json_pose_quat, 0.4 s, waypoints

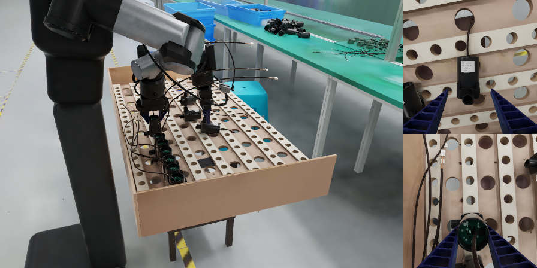R 197 111 94, 1 43 -90, 100 0 1, 43. L 417 102 74, 15 -5 -99, -14 -99 3, 74. Camera 22 -1040 666, 27 83 -48, 95 -31 0
{"right": {"position": [0.197, 0.111, 0.094], "rotation": [0.151, -0.689, -0.690, -0.161], "gripper": 0.043}, "left": {"position": [0.417, 0.102, 0.074], "rotation": [0.020, 0.994, -0.071, 0.078], "gripper": 0.074}}

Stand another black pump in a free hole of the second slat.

{"right": {"position": [0.196, 0.109, 0.073], "rotation": [0.151, -0.691, -0.689, -0.159], "gripper": 0.000}, "left": {"position": [0.421, 0.103, 0.034], "rotation": [0.021, 0.994, -0.072, 0.078]}}
